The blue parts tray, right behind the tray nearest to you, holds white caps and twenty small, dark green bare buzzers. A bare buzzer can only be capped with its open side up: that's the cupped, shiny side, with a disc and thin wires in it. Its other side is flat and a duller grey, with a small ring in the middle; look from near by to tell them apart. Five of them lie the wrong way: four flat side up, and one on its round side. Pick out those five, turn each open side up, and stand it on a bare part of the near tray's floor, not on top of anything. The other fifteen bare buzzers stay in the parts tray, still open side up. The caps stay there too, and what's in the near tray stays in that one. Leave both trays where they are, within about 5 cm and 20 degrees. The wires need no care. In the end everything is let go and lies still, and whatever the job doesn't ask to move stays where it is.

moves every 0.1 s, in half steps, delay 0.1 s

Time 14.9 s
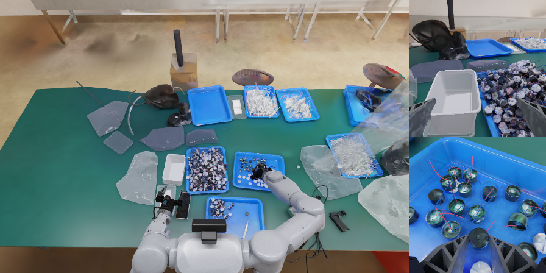C556 R573835412472571564592500540019e605739313 L453794367517527595599498483083e419764231

R487438452480502491500
R467456423467500485500
R461478403458498481500
R447488379450496480500
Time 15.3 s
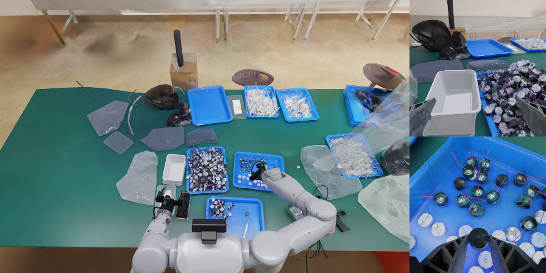C556 R569828399480585548592500539019e610731309 L453794367517527595599498483083e419764231

R444488367445498477500
R435490358441498475500
R430490359439496475500
R430492363441494475500
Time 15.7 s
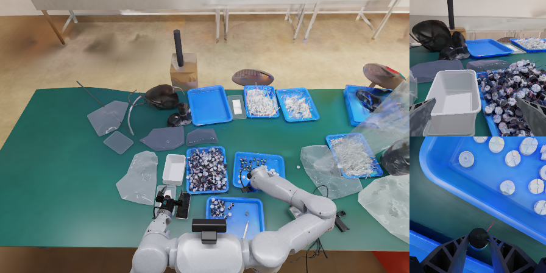C556 R559827369497600506593500537019e608728313 L453794367517527595599498483083e419764231

R435494363442494474500
R442498375447492476500
R451500394454492479500e414474584
R466516425466496482500e419486567
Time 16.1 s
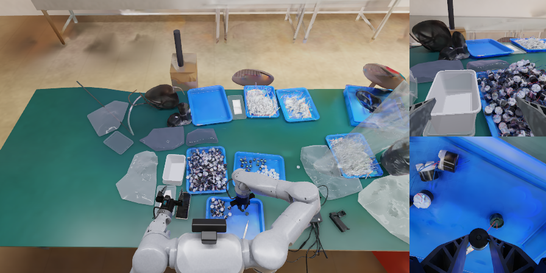C556 R547827340513593464593502538019e596727327 L453794367517527595599498483083e419764231

R477528450478496486500
R488540473488496492500
R496546489495496498500
R499536497e480512511
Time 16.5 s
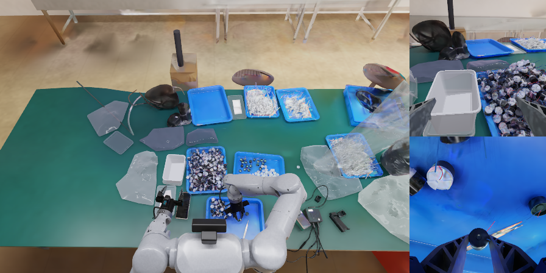C556 R543833331521585452592500539019e585727336 L453794367517527595599498483083e419764231

R497524497e482502510
R501510503
R500504504
hold
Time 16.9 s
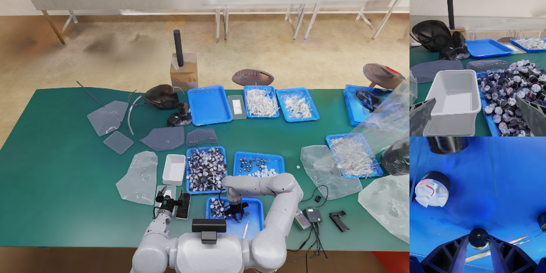C556 R542837330521585451592500540019e582729337 L453794367517527595599498483083e419764231

hold
hold
hold
R500500500500500500514
R500498500500500500512
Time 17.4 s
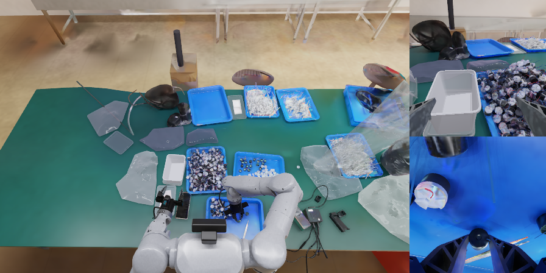C556 R542837330521585451592500540020e582729337 L453794367517527595599498483083e419764231

R500494500500500500507
R500490500
R502482501509500504500e514466498
R502474501518500508500e533456486
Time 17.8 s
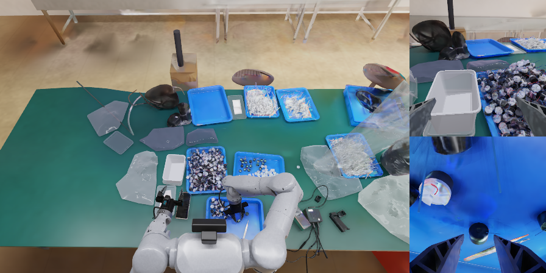C556 R542836330520585452592500540029e583728336 L453794367517527595599498483083e419764231

R503476503537500515500
R501486503552502521500
R498490490559502529500
R498492490566502534500
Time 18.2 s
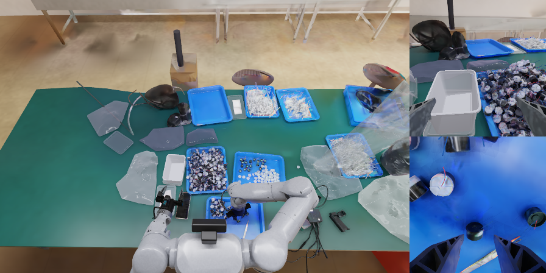C556 R542834333510598483591498541029e596723327 L453794367517527595599498483083e419764231

R500494480569504536500
R504498477571504537500
R503500475569504536500e557526370
R504500476571504537500e534532401
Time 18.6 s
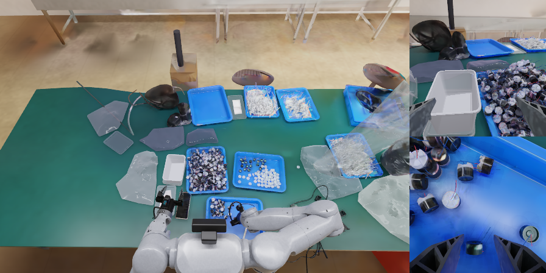C556 R541832335486593535591498541029e612726305 L453794367517527595599498483083e419764231

R507508470564504533500e512538449
R509516467554502527500e493552492
R509536465525500512500
R500538480511498505500
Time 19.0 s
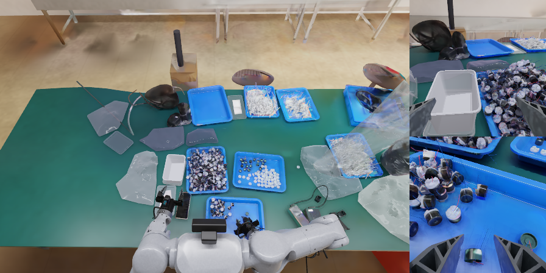C556 R542832333471565571592499539029e615734296 L453794367517527595599498483083e419764231

R498526495505498502500
R500520496
R500510500
hold
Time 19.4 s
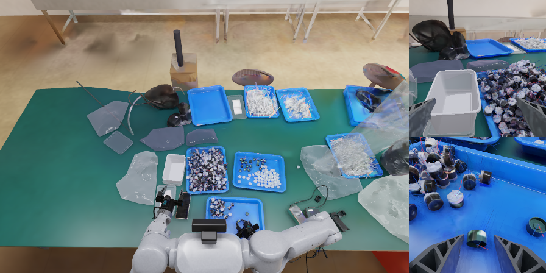C556 R542837332469562572592500540029e612739300 L453794367517527595599498483083e419764231

hold
hold
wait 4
R500498500500502500482
R500498500500500500482
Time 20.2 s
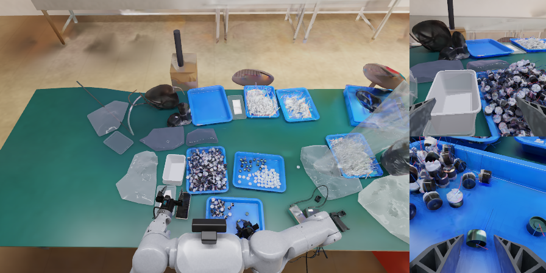C556 R542838332469562573592499539026e612739300 L453794367517527595599498483083e419764231

R496498498499500502490
R499496502500500500494
R500486500496500498494
R501476498493500497494
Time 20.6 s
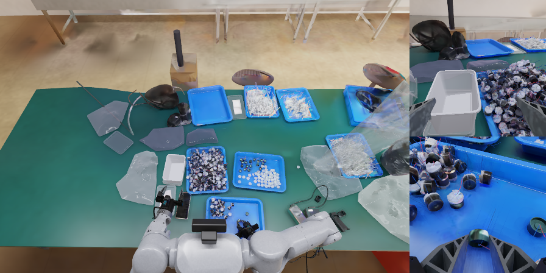C556 R542837332469562572592500540018e612738299 L453794367517527595599498483083e419764231

R501474498475502491504
R502478496459502484500
R497476503446500478500
R496482505438500472500
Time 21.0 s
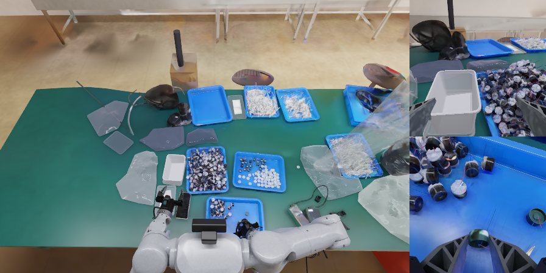C556 R543835328477582552592500539018e615731297 L453794367517527595599498483083e419764231

R488480512434500472500
R483482512430496470500
R487486509426494469500
R484488510423494467500e403498636
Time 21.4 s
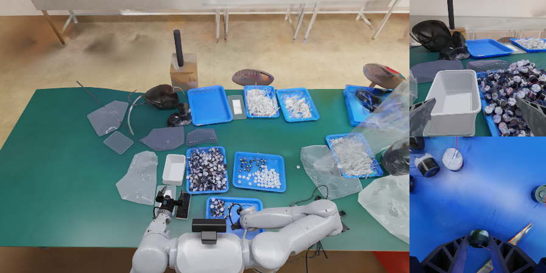C556 R543835325497600506593501537018e609727310 L453794367517527595599498483083e419764231

R484494510434496470500e401508617
R482504511447496476500e402512596
R486518511473496488500
R497526507492498494500
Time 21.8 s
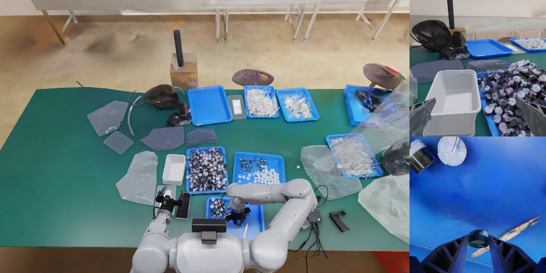C556 R541834325515592464592500538018e593727330 L453794367517527595599498483083e419764231

R500522496
R500516496
R501508498
R501504498
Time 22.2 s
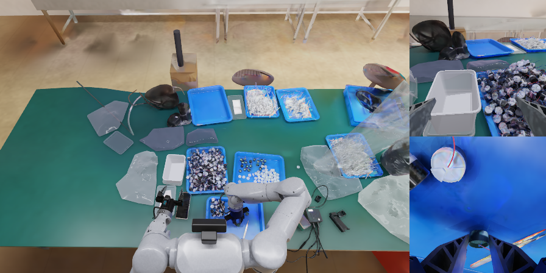C556 R541838325516591462592500539018e590730332 L453794367517527595599498483083e419764231

hold
hold
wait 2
R501500498498498499514
R501500498500498500509
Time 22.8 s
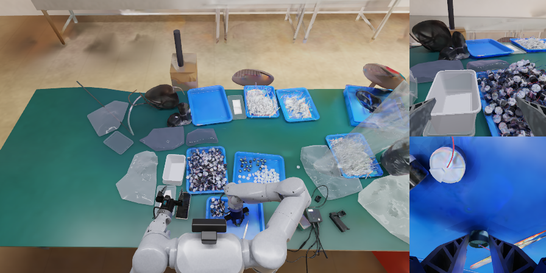C556 R541838325517591462592500539020e590730332 L453794367517527595599498483083e419764231

R500490500500500500505
R501478498
R506458511504500502500
R509440519505502502500
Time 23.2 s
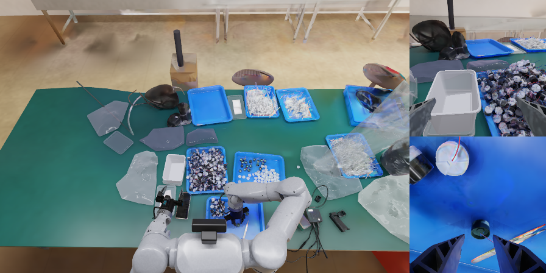C556 R541835325516591461592500539028e591728332 L453794367517527595599498483083e419764231

R521448551517504506500
R531466578526506510500
R542482600534512513500
R550492617541514516500e556486440
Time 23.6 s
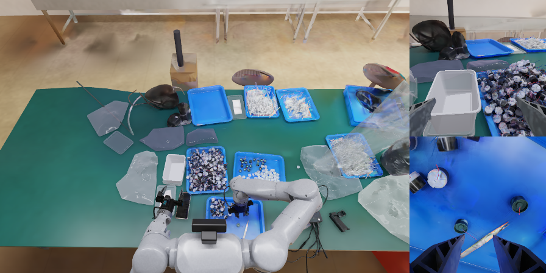C556 R546827336511596474593500537028e598722326 L453794367517527595599498483083e419764231

R561496633547518517500e553494436
R569496643551520514500
R571496649552520515500
R573498649553520513500
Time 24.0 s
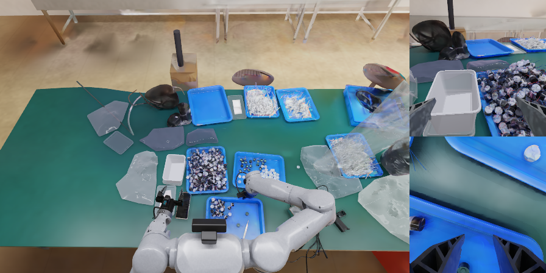C556 R557826365498600509596500527028e608721315 L453794367517527595599498483083e419764231

R574500646552520511500
R572502640550518510500
R567508629547516508500
R560514619544514505500
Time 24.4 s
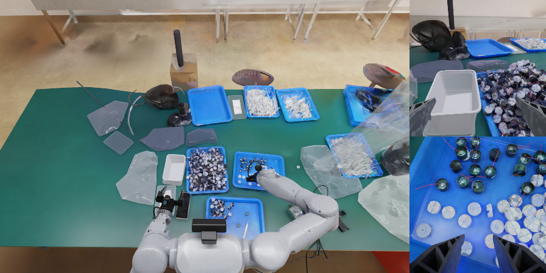C556 R571826397493587548599501514028e610725311 L453794367517527595599498483083e419764231

R546522598534510502500
R537528578528508502500
R521524551518506499500e479538517
R509522524509502500500e487530509
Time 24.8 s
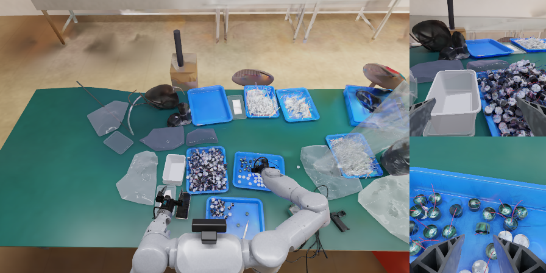C556 R580829416495572569600500507028e606731316 L453794367517527595599498483083e419764231

R500512509
R502506501
hold
hold
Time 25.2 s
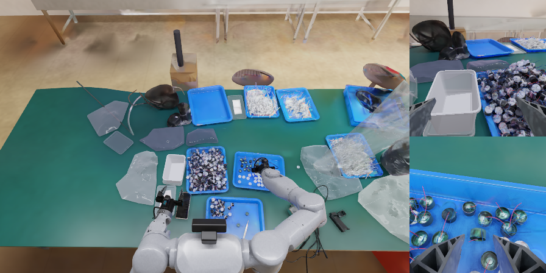C556 R581831418496571571600500506028e604734317 L453794367517527595599498483083e419764231

R498506505500502500500
R499514508500506500500
R500524511500508500500
R499530513498510499500
R498528510498508499500
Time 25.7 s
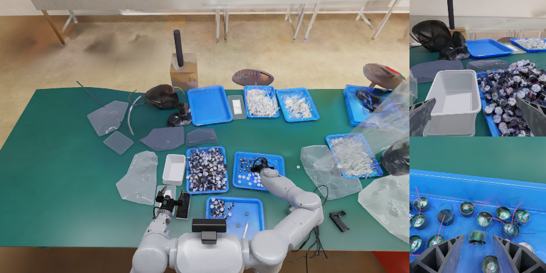C556 R581834420499571571600500501028e602737319 L453794367517527595599498483083e419764231

R493520510500506500500
R498512504
R497504501
hold
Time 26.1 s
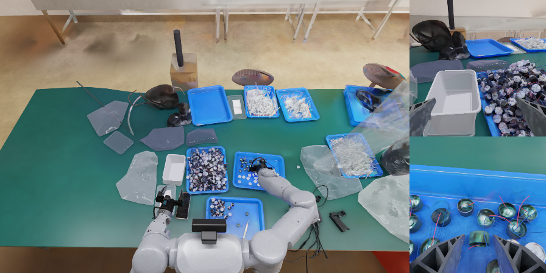C556 R581838421501571571600500498028e599739321 L453794367517527595599498483083e419764231

hold
hold
R502500501500500500484
R502500501500500500484
R500496500500500500492
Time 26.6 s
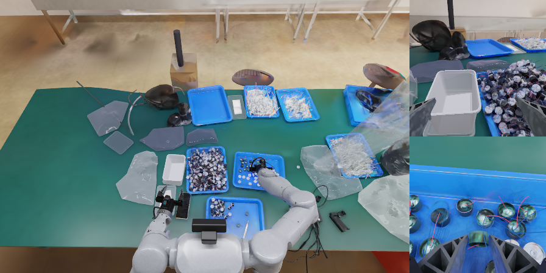C556 R581838421502571571600500498020e599739321 L453794367517527595599498483083e419764231

R500494500500500500494
R498472499500500500494
R501450498500500500494
R493440481493496501504
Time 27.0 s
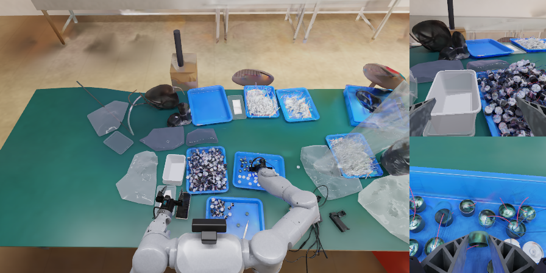C556 R580835421501571570600500498018e601737320 L453794367517527595599498483083e419764231

R487442461485494500500
R474462436476490500500
R465484414470486499500
R455494392461482498500
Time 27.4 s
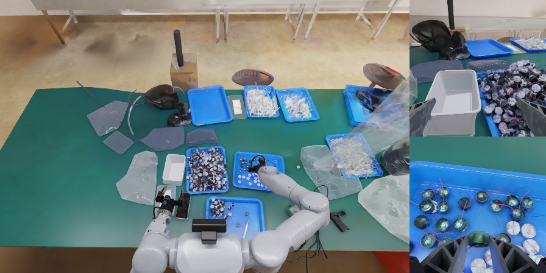C556 R575827410498581559600500504018e606730315 L453794367517527595599498483083e419764231

R448494378458482496500
R441492368454480495500
R436494357451476493500
R433494353449476488500
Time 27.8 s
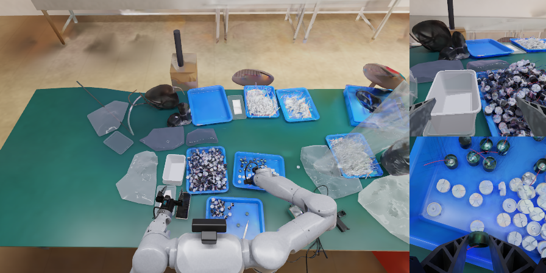C556 R564827383495596527598500518018e609725313 L453794367517527595599498483083e419764231

R429496351448474485500
R426496354449472486500e468500547
R429498356452474485500e453500560
R433500362455476482500
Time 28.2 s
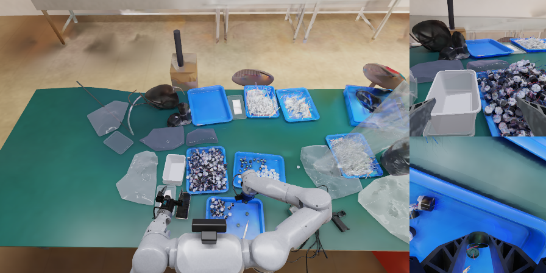C556 R551826351504599489594500533018e604723319 L453794367517527595599498483083e419764231

R440500372458476481500
R448502393464478482500
R455506405470480484500
R466522430477484487500
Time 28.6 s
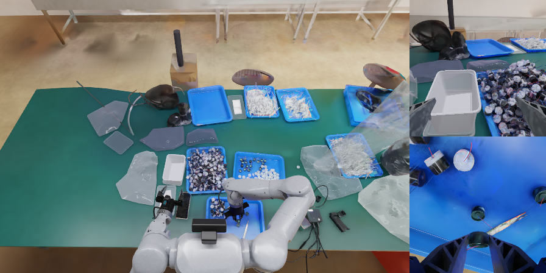C556 R539826326519590462589500546018e590724332 L453794367517527595599498483083e419764231

R476536447483488490500e431522537
R489544471492494494500e453524522
R499546488
R502538496
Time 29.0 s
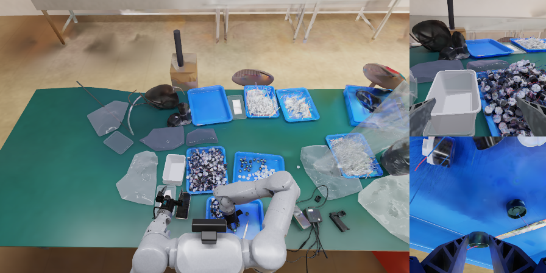C556 R535833317527585455585500552018e579728339 L453794367517527595599498483083e419764231

R501530494
R502516496
R502504496
hold
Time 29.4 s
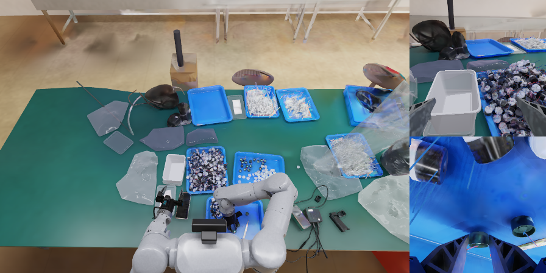C556 R535838317527585455586500552018e578732339 L453794367517527595599498483083e419764231

hold
R500500500498500499514
R500500500498500499509
R502492501500500500505
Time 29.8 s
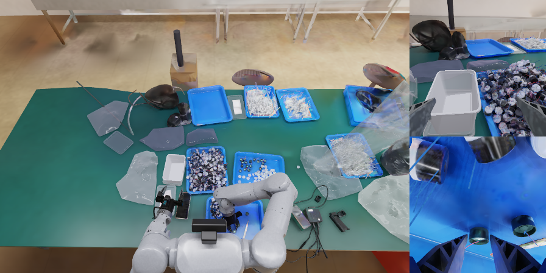C556 R535838316527585454586500552025e577732339 L453794367517527595599498483083e419764231

R503480499
R503458508502500501500
R504440515505502502500e514440502
R512450541513506506500e530440492
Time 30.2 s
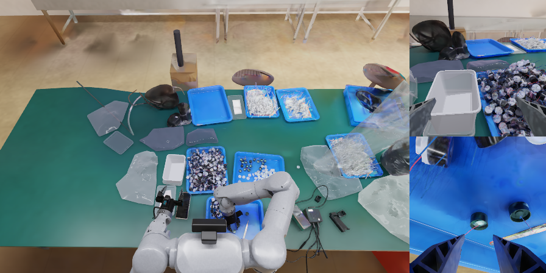C556 R535832317527585455586501552028e580728339 L453794367517527595599498483083e419764231

R520466562518508508500
R527484580525512513500
R530492595530514516500
R538496610534516518500
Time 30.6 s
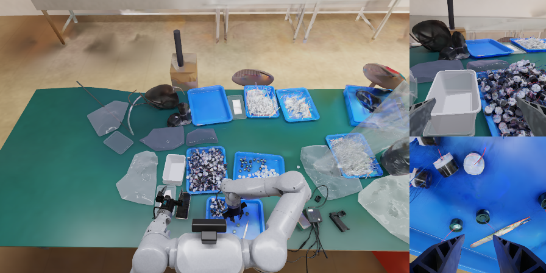C556 R539827330518593467588500547028e588720334 L453794367517527595599498483083e419764231

R541496622537518519500
R548498632540522518500
R550500637542522519500
R553500640546522519500
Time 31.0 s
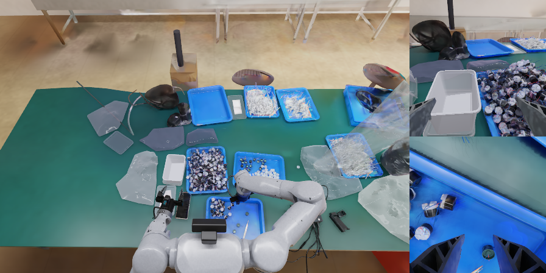C556 R547826357502600495593500538028e601721323 L453794367517527595599498483083e419764231

R556500642548524515500
R554502637546522514500e513512482
R553502636545520512500
R553502630542520508500
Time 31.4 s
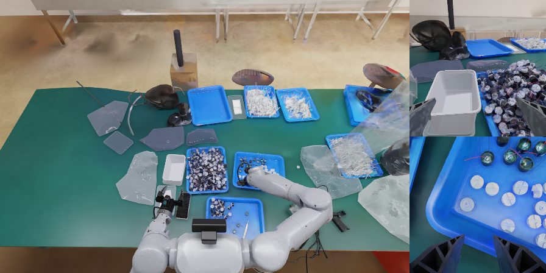C556 R557826388492595531597500524028e606723317 L453794367517527595599498483083e419764231

R548504623541518507500
R540510610537516506500
R535518597533514504500
R526528578527510503500
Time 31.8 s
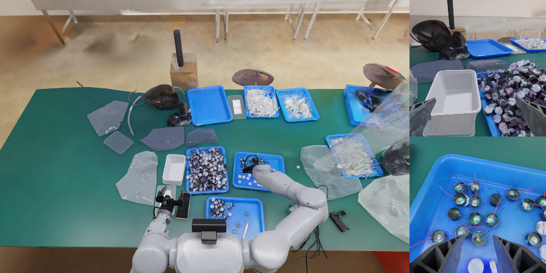C556 R566826413493580559599500511028e603728320 L453794367517527595599498483083e419764231

R520534562522508501500
R511530538512506499500
R502524519504502500500
R498510510e494518499
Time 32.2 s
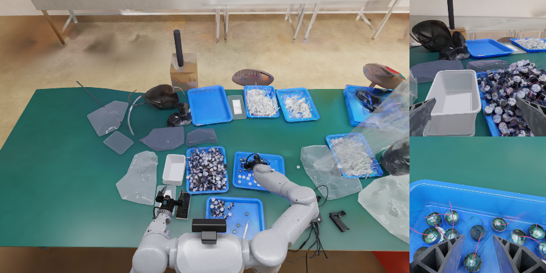C556 R570831424496571570600499506028e598735324 L453794367517527595599498483083e419764231

R501504503e500512496
hold
R504502500
hold
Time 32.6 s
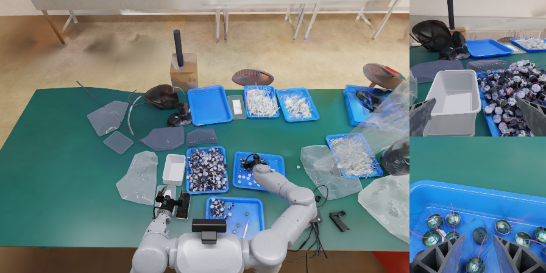C556 R570832425495571570600500507028e597737324 L453794367517527595599498483083e419764231

hold
hold
hold
R501508503500504500500
R502514505
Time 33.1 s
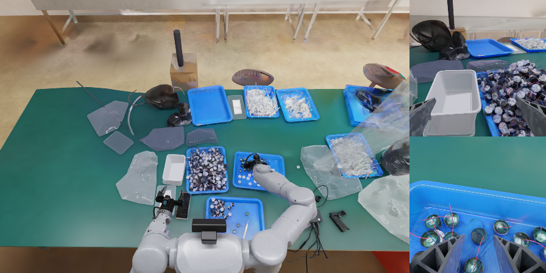C556 R570832425496571570600500505028e597737324 L453794367517527595599498483083e419764231

R498524510500506500500
R498530514502508501500
R493528510500506500500
R495522506499506502500
